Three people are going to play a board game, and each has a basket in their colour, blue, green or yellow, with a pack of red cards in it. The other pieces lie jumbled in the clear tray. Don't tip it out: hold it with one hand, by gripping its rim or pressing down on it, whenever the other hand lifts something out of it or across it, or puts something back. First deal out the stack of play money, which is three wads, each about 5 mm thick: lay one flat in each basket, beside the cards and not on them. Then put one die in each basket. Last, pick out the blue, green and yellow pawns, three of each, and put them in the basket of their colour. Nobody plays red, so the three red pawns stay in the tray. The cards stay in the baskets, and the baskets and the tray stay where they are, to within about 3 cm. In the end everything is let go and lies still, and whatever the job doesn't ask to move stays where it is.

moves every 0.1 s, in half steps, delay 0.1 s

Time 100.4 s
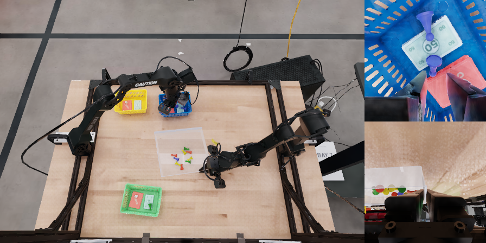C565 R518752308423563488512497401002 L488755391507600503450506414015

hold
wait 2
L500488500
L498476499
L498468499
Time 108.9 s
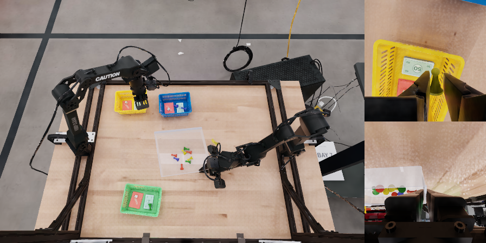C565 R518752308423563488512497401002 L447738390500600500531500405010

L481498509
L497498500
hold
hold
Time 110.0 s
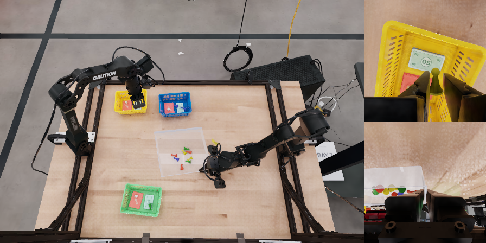C565 R518752308423563488512497401002 L445743391500600500533500405010

L500528500
L500528500
L500528500
L500530500
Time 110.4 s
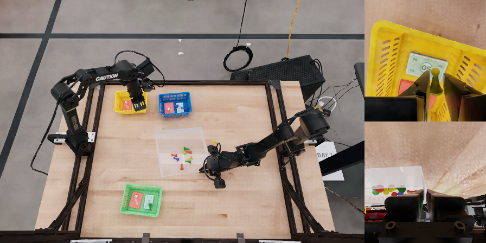C565 R518752308423563488512497401002 L445749391500600500533500406009

L502530501
L502528501
L500520500
L498514499
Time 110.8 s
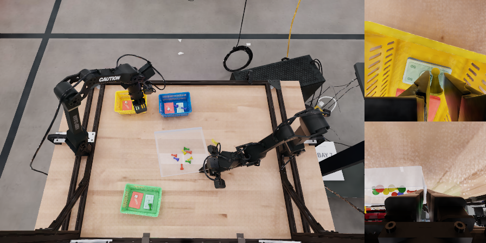C565 R518752308423563488512497401002 L445754391500600500533500406009

L500508500500500500514
L500504500500500500507
L500500500500500500505
hold
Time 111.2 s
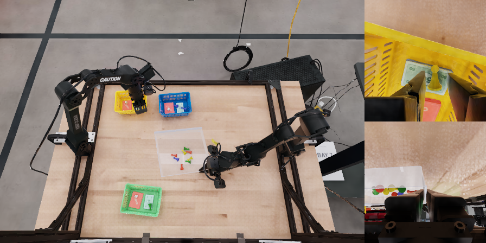C565 R518752308423563488512497401002 L445755391500600500533500406017

hold
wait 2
L500488500
L500476500
L502470501
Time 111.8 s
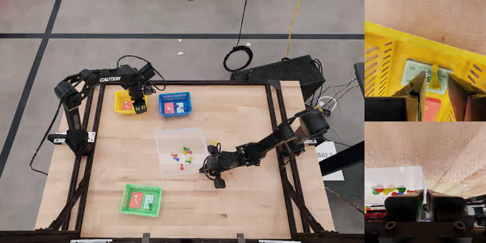C565 R518752308423563488512497401002 L445753391500600500533500405017

L502470501
L500470500500500500513
L500470500500500500513
L500470500500500500508
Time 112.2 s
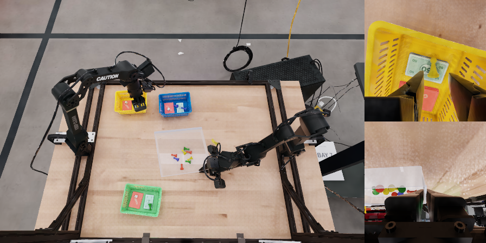C565 R518752308423563488512497401002 L445747391500600500533500405028

L500470500
L500470500
L500468500
L500472500
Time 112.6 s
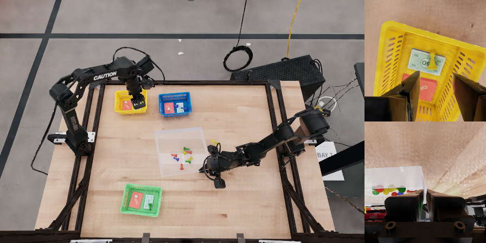C565 R518752308423563488512497401002 L445741391500600500533500405029

L500486500
L500496500
hold
hold
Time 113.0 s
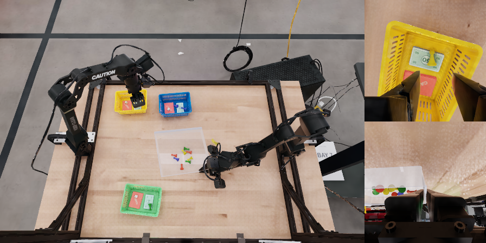C565 R518752308423563488512497401002 L445739391500600500533500405029

L508500496500504500500
L536502481500516500500
L571504460500530500500
L600506434500544500500
L618510405500556500500
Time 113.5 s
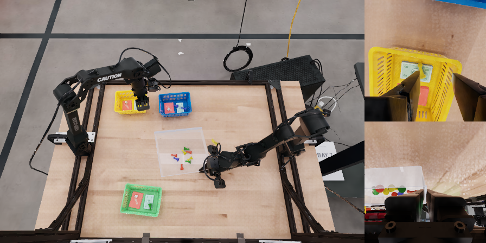C565 R518752308423563488512497401002 L458740384500600500515500401029

L628514378500564500500
L624518353500566500500
L610520335500568500500
L589520325500566500500
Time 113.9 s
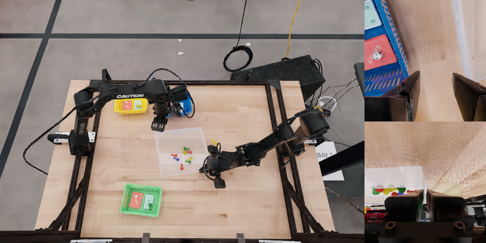C565 R518752308423563488512497401002 L482744357500600500469500405029

L567520329500560500500
L545518350500550500500
L527516381500538500500
L513510428500522500500
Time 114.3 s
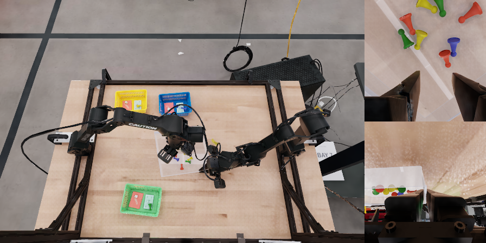C565 R518752308423563488512497401002 L492747326500600500437500422029

L503504472500510500500
L501502496
hold
hold
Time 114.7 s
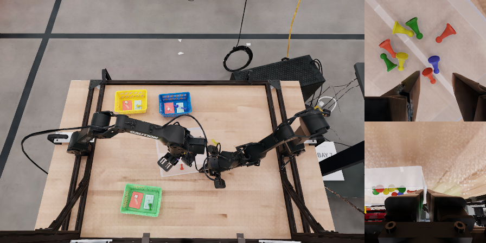C565 R518752308423563488512497401002 L493748323500600500434500425029

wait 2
L500510497500500500493
L500522497500500500493
L498532499500500500495
L500532500
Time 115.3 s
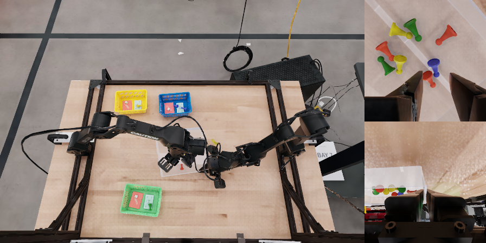C565 R518752308423563488512497401002 L492752322500600500434500425023

L501530498
L500528500
L500518500
L497512500
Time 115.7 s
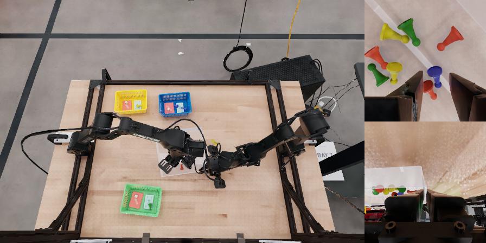C565 R518752308423563488512497401002 L493757322500600500434500425023

L499510502
L500510500
L498506499
L500502500500500500478
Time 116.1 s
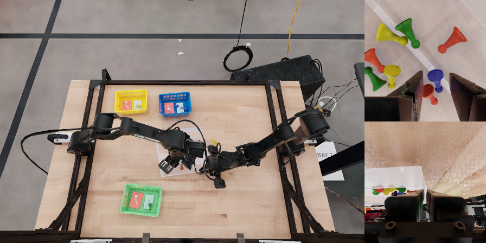C565 R518752308423563488512497401002 L493758322500600500434500425023

L500502500500502500478
L500500500500500500486
L499500502500500500486
L500500500500500500486
L498490499
L500476500
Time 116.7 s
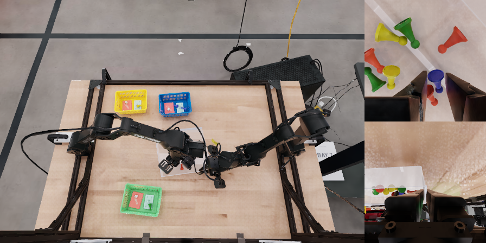C565 R518752308423563488512497401002 L492758322500600500433500425015

L500468500
L500468500
L500470500
L499470502
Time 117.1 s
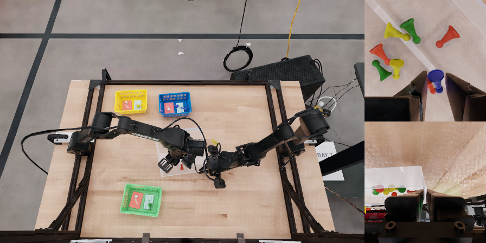C565 R518752308423563488512497401002 L493752322500600500433500425015

L500474500
L497488500
hold
hold
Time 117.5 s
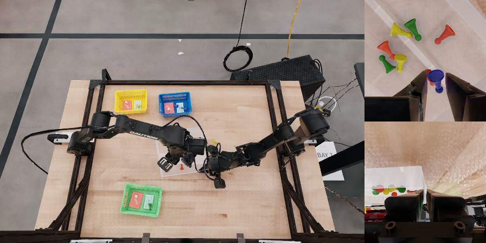C565 R518752308423563488512497401002 L492749322500600500433500425015

hold
hold
L504496518500492500490
L511490563500468500490
L517480623500438500490
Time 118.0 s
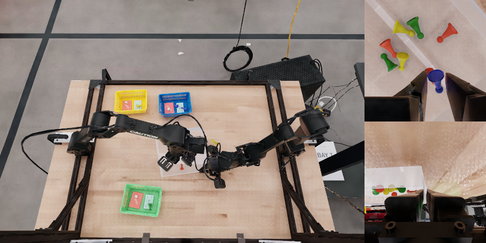C565 R518752308423563488512497401002 L493748327500600500439500421015

L509472675499412502490
L493466705498398499490
L472468709498396499490
L458472692500406500490
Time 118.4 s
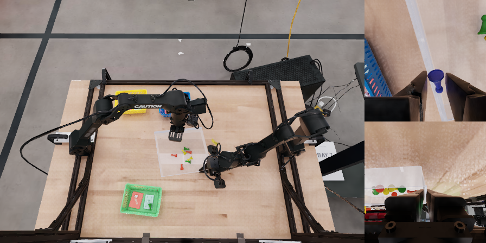C565 R518752308423563488512497401002 L493742365501600500502500400015

L453476651499424502490
L464486590499452502490
L484494535500480500490
L498498506
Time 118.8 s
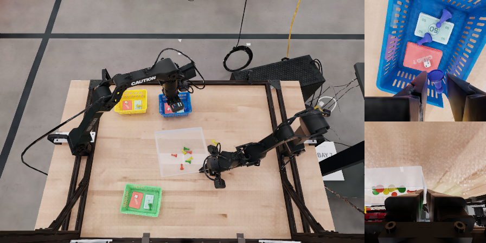C565 R518752308423563488512497401002 L485739386499600500538501408015

hold
hold
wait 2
L500512500
L500522500
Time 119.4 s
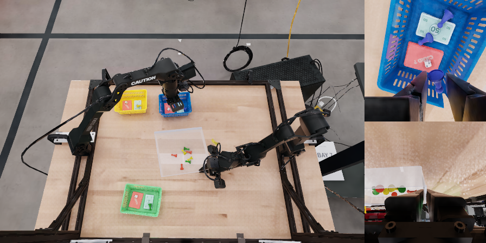C565 R518752308423563488512497401002 L486739385499600500538501408015

L500530500
L500530500
L500530500
L500530500
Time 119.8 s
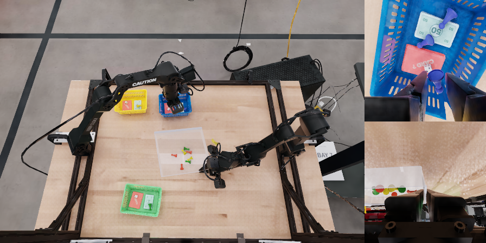C565 R518752308423563488512497401002 L486745385499600500538501408015

L500530500
L500532500
L501530498
L501522498
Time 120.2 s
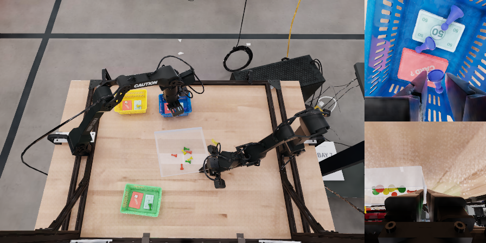C565 R518752308423563488512497401002 L486751385500600500538501408015

L500516500
L499508502500500500514
L500504500500500500507
L500500500500500500505
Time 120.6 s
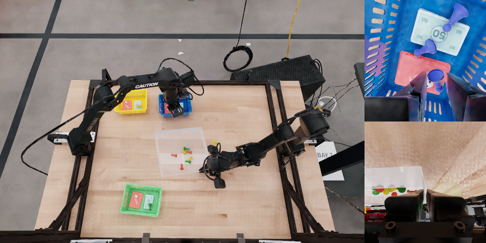C565 R518752308423563488512497401002 L486753385500600500538501408023

hold
hold
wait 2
L500488500
L500476500
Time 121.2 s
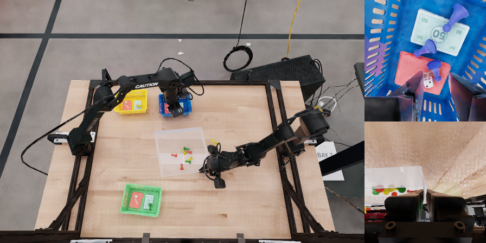C565 R518752308423563488512497401002 L486753385500600500538501408022

L500470500
L500470500
L498470499500500500508
L500468500498500499508
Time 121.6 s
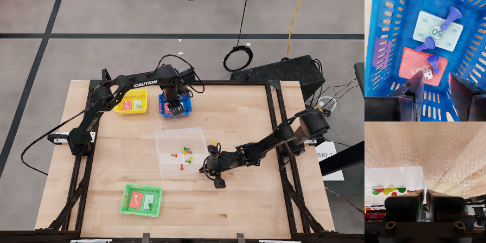C565 R518752308423563488512497401002 L486747385499600500538501408024

L500470500500500500505
L500470500
L498470499
L499468502
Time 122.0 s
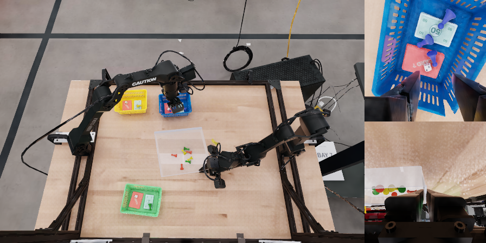C565 R518752308423563488512497401002 L486741385500600500538500407029

L500478500
L500490500
hold
hold
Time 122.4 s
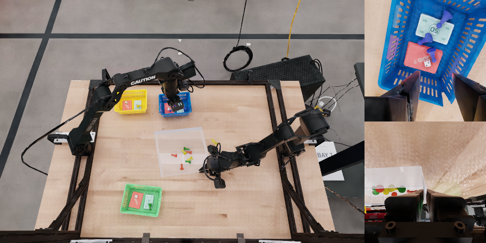C565 R518752308423563488512497401002 L486738385500600500538500407029

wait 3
L506502492
L519506474502500494500
L535512449504500488500
L546518420506500482500
L549522398504500478500
L543524383502500477500
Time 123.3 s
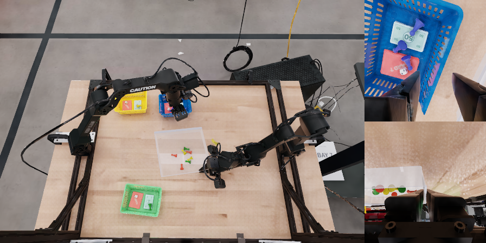C565 R518752308423563488512497401002 L494741371511599504537500407029

L535524377499500474500
L523522373496500475500
L512518381496500475500
L503516396495500479500
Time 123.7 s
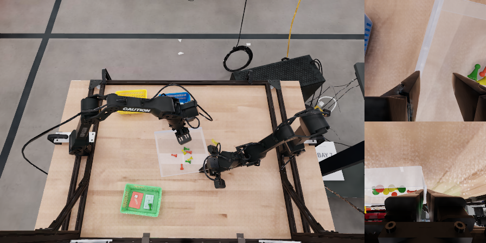C565 R518752308423563488512497401002 L499746346528596503536492407029

L496512420495500484500
L497506453494500491500
L497504483
hold
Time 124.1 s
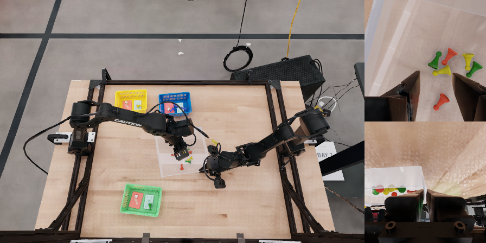C565 R518752308423563488512497401002 L498747335535594501536487408029

hold
hold
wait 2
L501512498502500501490
L507522497501502498490
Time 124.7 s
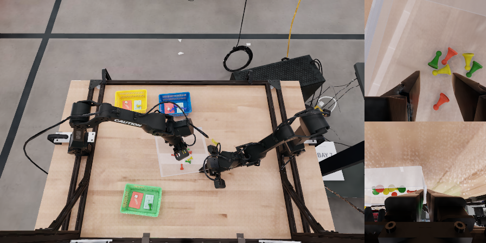C565 R518752308423563488512497401002 L499748335535594501536487408026

L506530499501502498493
L504524501
L507522500
L510524500
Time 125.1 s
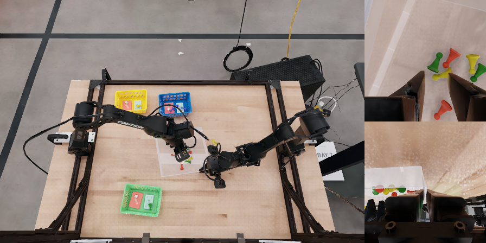C565 R518752308423563488512497401002 L500753335535593500535487407019

L510528500
L508520499
L504516501
L503510500
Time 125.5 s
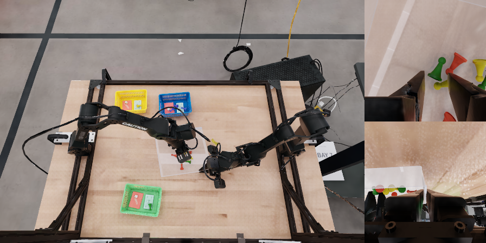C565 R518752308423563488512497401002 L501757335536593500535487407019

L502506501
L500504500500500503494
L502502501502500501495
hold
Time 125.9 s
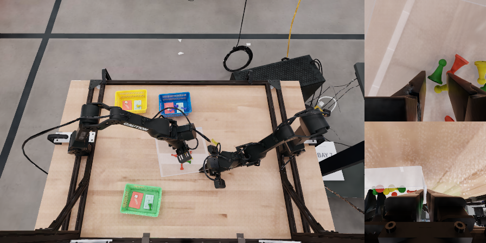C565 R518752308423563488512497401002 L501758335535594501535487407015

hold
hold
hold
L500500500500500500485
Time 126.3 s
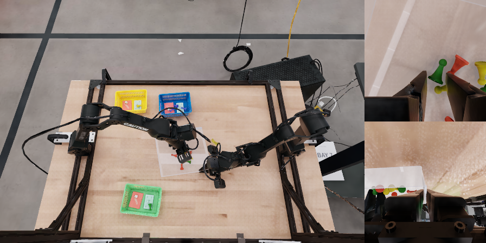C565 R518752308423563488512497401002 L502758335535594501535488407015

L498502499500500500485
L498502499499500502487
L500500500500500500487
L500500500500500500487
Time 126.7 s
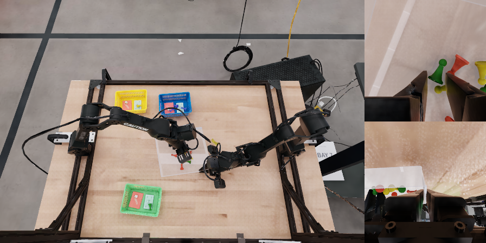C565 R518752308423563488512497401002 L501758335535594501535488407014

L497488500
L491476499
L490470500
L490472500
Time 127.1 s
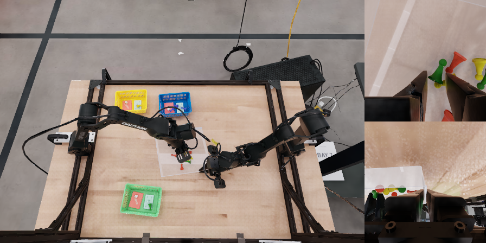C565 R518752308423563488512497401002 L500754335535594501535488407014

L491476499
L491476499
L490474500
L490472500
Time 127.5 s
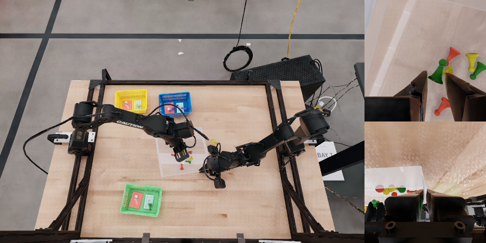C565 R518752308423563488512497401002 L498749335535594501535488407014

L490470497
L491474499
L496486499
hold
